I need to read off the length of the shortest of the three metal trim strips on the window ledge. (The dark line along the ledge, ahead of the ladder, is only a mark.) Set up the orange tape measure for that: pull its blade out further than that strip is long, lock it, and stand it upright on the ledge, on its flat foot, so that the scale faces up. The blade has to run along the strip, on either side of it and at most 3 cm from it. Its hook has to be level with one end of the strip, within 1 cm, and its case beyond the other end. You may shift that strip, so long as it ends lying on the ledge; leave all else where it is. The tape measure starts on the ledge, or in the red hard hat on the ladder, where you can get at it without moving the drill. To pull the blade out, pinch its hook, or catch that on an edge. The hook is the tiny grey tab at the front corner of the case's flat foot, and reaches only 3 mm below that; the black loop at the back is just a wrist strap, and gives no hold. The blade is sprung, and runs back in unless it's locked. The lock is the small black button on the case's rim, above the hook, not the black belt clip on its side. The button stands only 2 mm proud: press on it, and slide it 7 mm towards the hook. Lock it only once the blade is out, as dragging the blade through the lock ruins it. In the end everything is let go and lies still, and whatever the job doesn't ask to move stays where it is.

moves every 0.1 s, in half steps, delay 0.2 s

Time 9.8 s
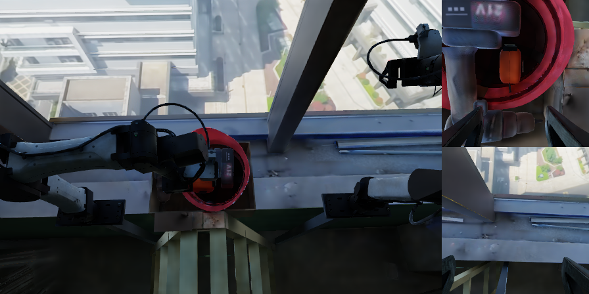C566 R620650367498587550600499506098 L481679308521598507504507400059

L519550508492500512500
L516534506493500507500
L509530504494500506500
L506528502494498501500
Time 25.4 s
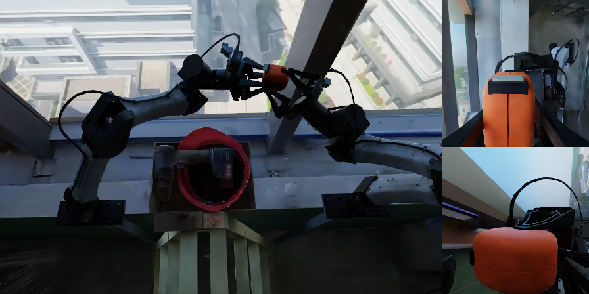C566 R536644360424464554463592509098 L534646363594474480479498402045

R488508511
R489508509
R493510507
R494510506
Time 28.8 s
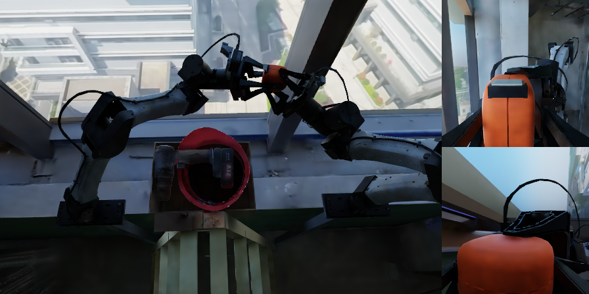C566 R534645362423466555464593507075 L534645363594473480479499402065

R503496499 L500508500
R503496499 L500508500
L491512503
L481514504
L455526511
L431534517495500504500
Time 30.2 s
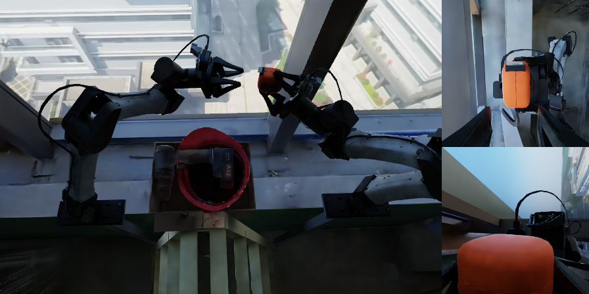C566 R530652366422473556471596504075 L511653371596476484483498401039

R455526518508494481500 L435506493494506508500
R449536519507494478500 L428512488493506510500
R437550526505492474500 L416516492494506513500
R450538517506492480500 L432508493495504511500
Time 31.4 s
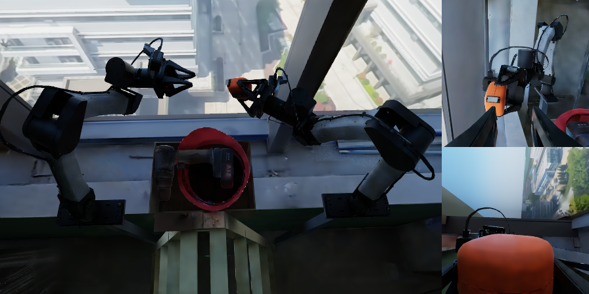C566 R512678377415502552504600502075 L478661373598488487486492401034

R470554513504490483500 L444530472491504511500
R470560516503490481500 L439538469492504512500
R468574519503490478500 L428546467492502512500
R477560513502492482500 L444534472493502510500
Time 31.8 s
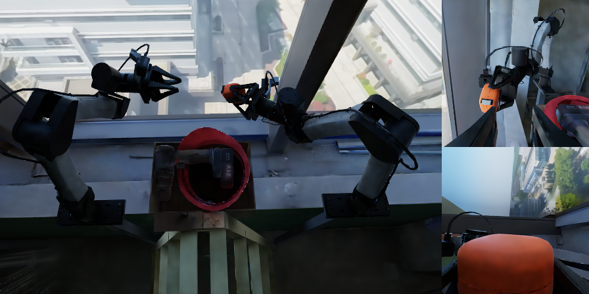C566 R509689379414512550515599501075 L468666372599492489488489401034

R479560513502490482500 L454542472493502510500
R480562516502490482500 L455548470494500508500
R478574519501490481500 L448560470497498508500
R484562516499492483500 L460548473
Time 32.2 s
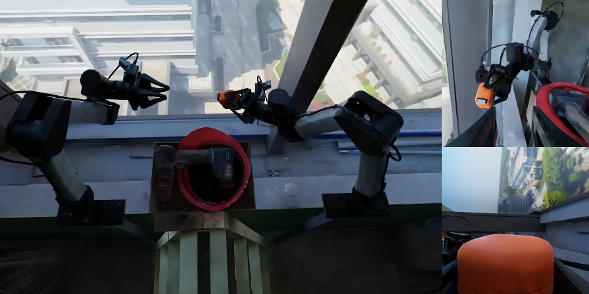C566 R506700381414522547525597501075 L459673370600496491491485402034

R489564517499492483500 L472556481502500504500
R488564521501492484500 L480572487502498504500
R488578526501492481500 L479596491497496505500
R492568519498492484500 L482578491497496505500
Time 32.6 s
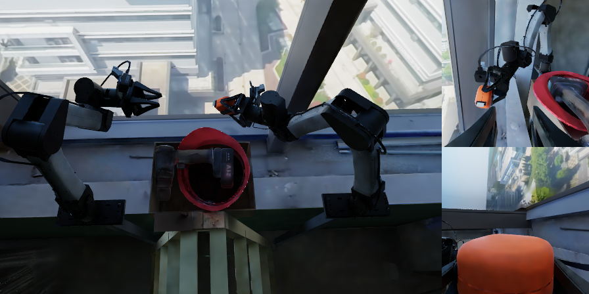C566 R504712383416531544534594499075 L454679368600497494493489401034

R493568517498492484500 L492576497501496506500
R489568519500492486500 L503578502507496504500
R490580522499492483500 L507592507511494505500
R494568516498494484500 L507574507508492503500
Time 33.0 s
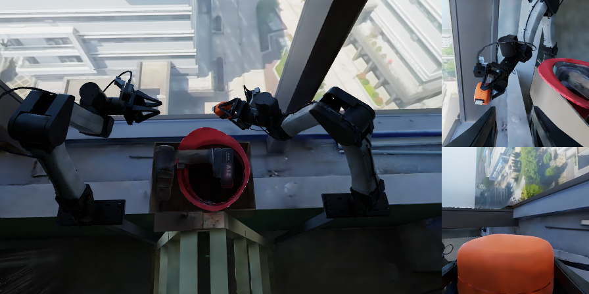C566 R503724385418539542542591498075 L453691369600500496496488401034

R496570514498494484500 L512568511509492504500
R492570519500494486500 L521574512508492506500
R490582522499494483500 L528586516507494507500
R497572515498494484500 L522566514507494504500
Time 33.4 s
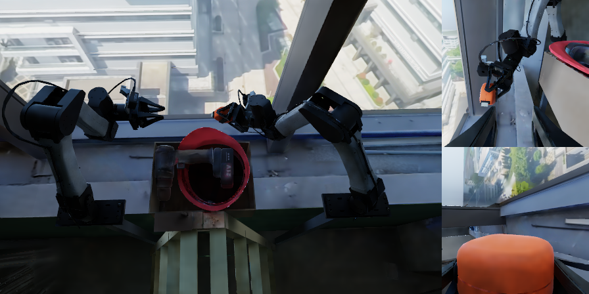C566 R502735386421547539550587497075 L454702371600502500500492400034

R497574515501494484500 L522564514508494506500
R494574520501496484500 L524570514509494508500
R490586522502496482500 L529584514508494510500
R496572517501496484500 L522568510506496509500
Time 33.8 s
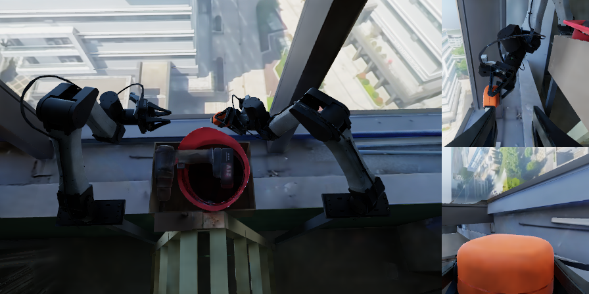C566 R501747388424554536557582497075 L458713373600505502503496400034

R497576512501498484500 L521570509505496511500
R491578513502498482500 L522574510507496512500
R487588516503498481500 L528588509508496513500
R495574511502498482500 L521572502505498511500
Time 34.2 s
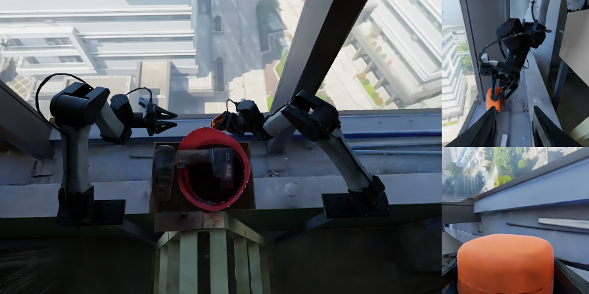C566 R500758390428560535563577497075 L462723376599509505505500400034

R492576504502498482500 L519572501504498512500
R486580503505496482500 L521576502506498513500
R482590502506496480500 L525590502506498516500
R491576496504496483500 L519576496503500514500
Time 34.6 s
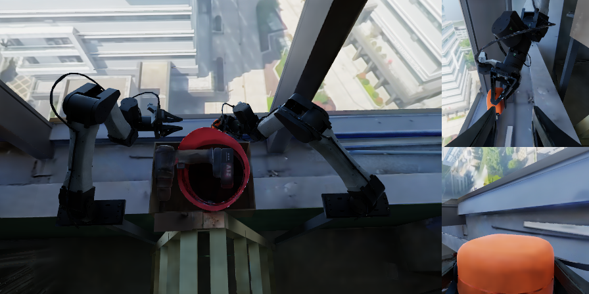C566 R499770392434566535570572497075 L465734378599515507507504400034

R494578494503496481500 L517574497503500514500
R492578497504496479500 L517580499504500515500
R488584499507496478500 L521596497505502518500
R493566496506496484500 L514576490503502514500
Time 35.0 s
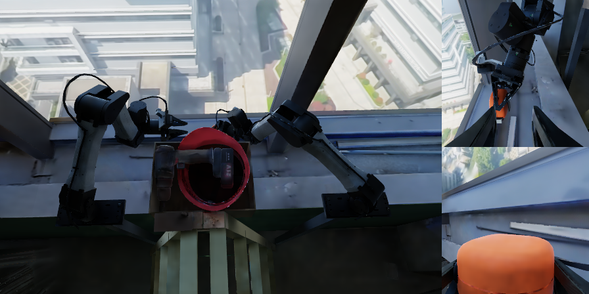C566 R497782392439572534576565499075 L469745379597522508507507400034

R500554493504498486500 L513574492503502514500
R501544496503498488500 L513580494502502516500
R497540501505498489500 L518596495502502518500
R498532496503498492500 L512576489500502514500
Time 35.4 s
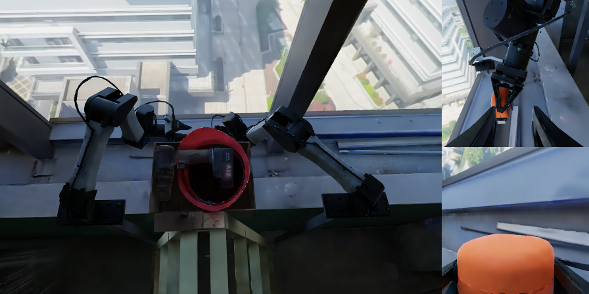C566 R496790391444575535580560501075 L471757380595529508506510401034

R503526492502498494500 L508576491499504516500
R504522493502498494500 L508580498498504518500
R503518495 L512594501499504519500
R502518494 L508572491500504514500
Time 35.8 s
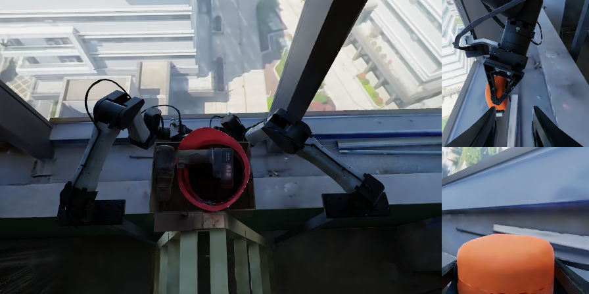C566 R495792391445575536581559502075 L473769382593537508504510401034

R502518494 L505574496496502517500
R503516492 L504580508492502519500
R503512495 L506590516491502521500
R501504498 L504588519490502522500
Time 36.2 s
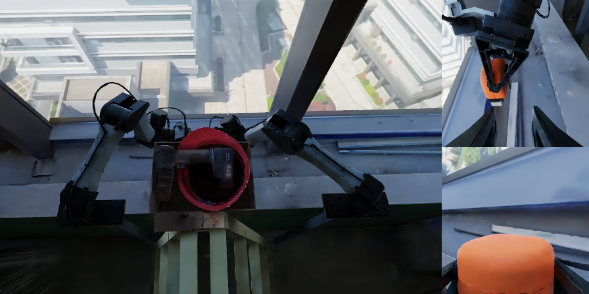C566 R496794391446576536582557503075 L475780384589546506502509400034

L503578521489500519500
R498496503 L504562522492500516500
L502552516492500512500
L504546505492500509500
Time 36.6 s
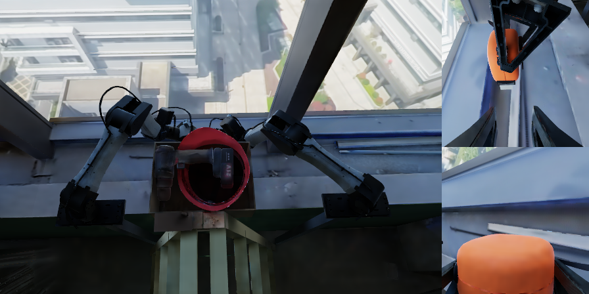C566 R496795391446576536582557503075 L476791390583555504502504400034

L507542497491500506500
L507540490489500505500
L509536487489502505500
L508534484488502504500
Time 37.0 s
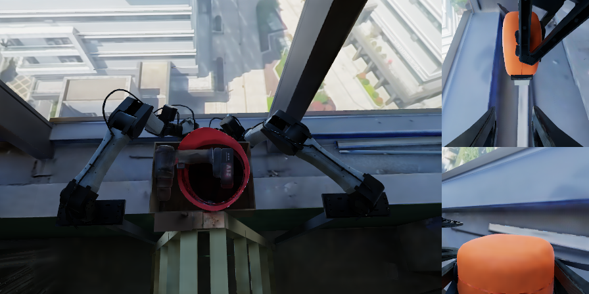C566 R496795391446576536582557503075 L477795395581558505503504400034

L507528483489500502500
L507528478491500503500
L509530475489500502500
L509530475489500502500
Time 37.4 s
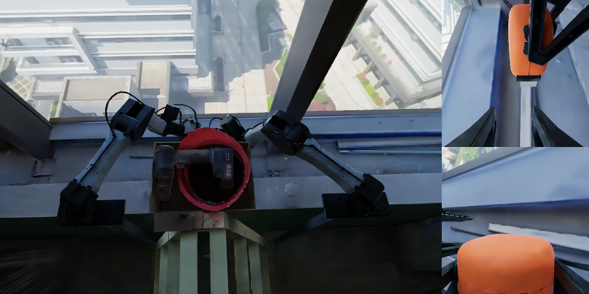C566 R496795391446576536582557503075 L479797396580560504503503400034

L505528474487500501500
L501524474487500501500
L497520476487500501500
L497520476489500502500
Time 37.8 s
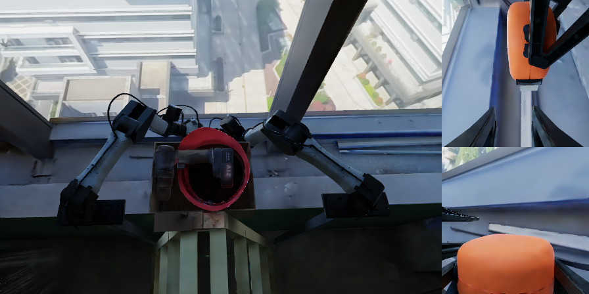C566 R496795391446576536582557503075 L480799396580560504503504400034

L497520476490500501500
L498518477490500501500
L498516477490500501500
L501510484493500500500
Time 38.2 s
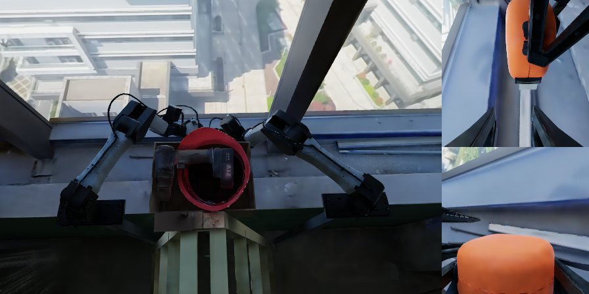C566 R496795391446576536582557503075 L480800395580560504503502400034

L502504489
L502500494
L501500496
L499500497
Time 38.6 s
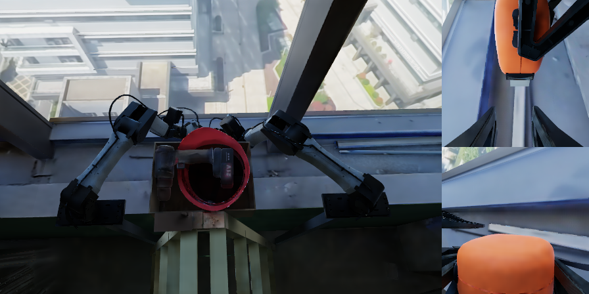C566 R496795391446576536582557503075 L480801393579561502503499400034

hold
hold
hold
hold
hold
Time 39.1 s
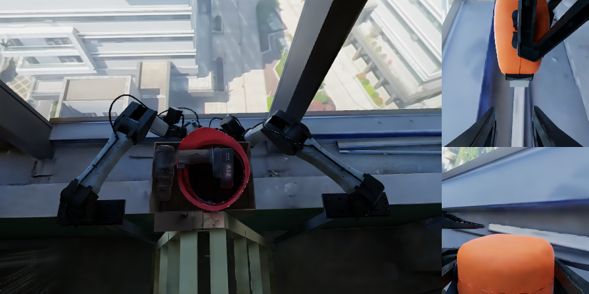C566 R496795391446576536582557503075 L480801393580561502503499400034

L504502498
L508504496
L517504497
L523504498
L524502504
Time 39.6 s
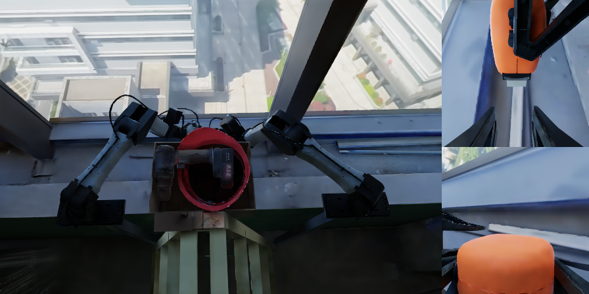C566 R496795391446576536582557503075 L480802392579561501503498400034

L517496511
L516496516
L518496517506498502500
L519498515
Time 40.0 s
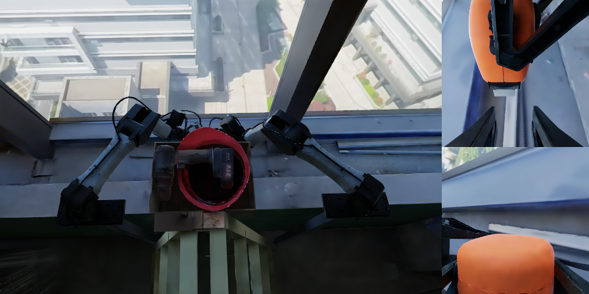C566 R496795391446576536582557503075 L483803390580560499502496400034

L517500514
L513502513
L506502513502496504500
L503502514502496504500
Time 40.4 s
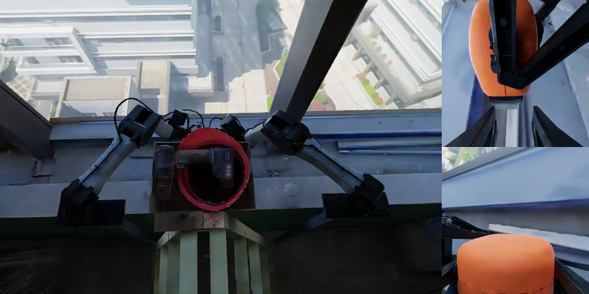C566 R496795391446576536582557503075 L486802391580560499501498400034

L502500516505496503500
L502500516505496503500
L501500513505496503500
L501498513
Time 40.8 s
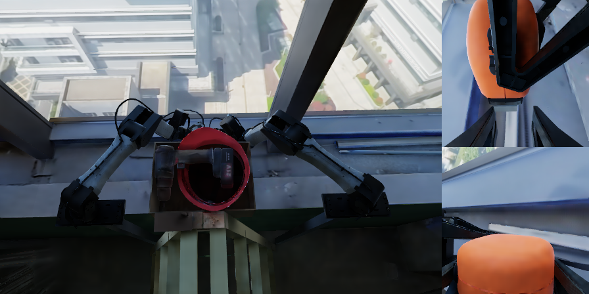C566 R496795391446576536582557503075 L486803391580560499501497400034

L502498508
L503496507
L503496507
L504496505
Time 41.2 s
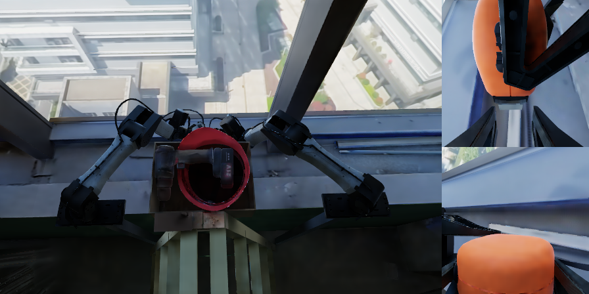C566 R496795391446576536582557503075 L486803392579562501503498400034

L502496504
hold
hold
hold
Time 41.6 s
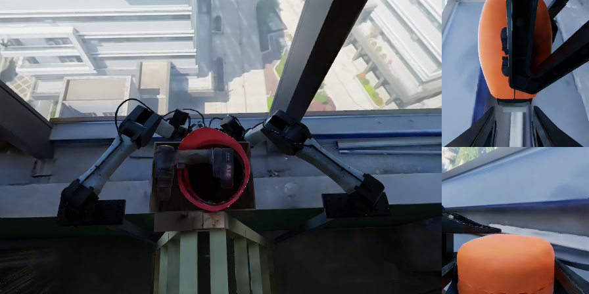C566 R496795391446576536582557503075 L486803392579561501503499400034

L500496500
L500494500
L500494500
L500496500
L500496500
L500494500
L500496500
L500496500
L500496500
L502496501
L500496500
L500496500
L500496500
L503494502
L502494504
L502494504
L502494504
L502494504
L502494504
L502494504
L502494504
L502494504
L502494504
L503494502
L503494502
L502496501
hold
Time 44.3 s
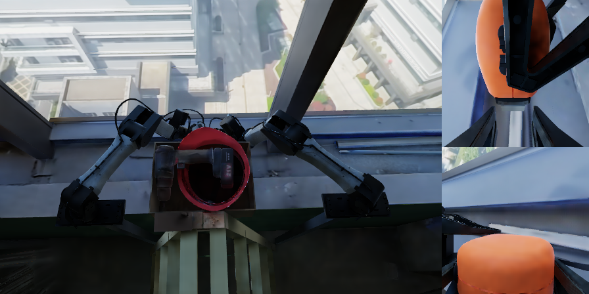C566 R496795391446576536582557503075 L486803392579561501503499400034

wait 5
L502498501
L502494504
L502494504
L502494504
L504494505
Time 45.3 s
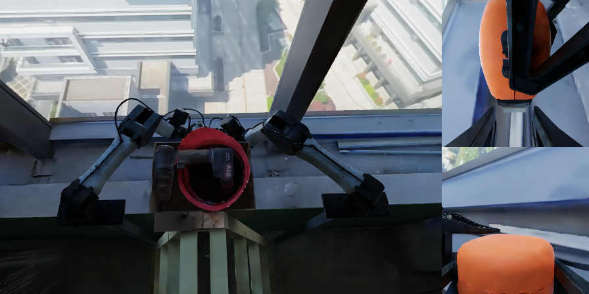C566 R496795391446576536582557503075 L486802392579561501503499400034

L502496504
L502496504
L502496504
L502496504
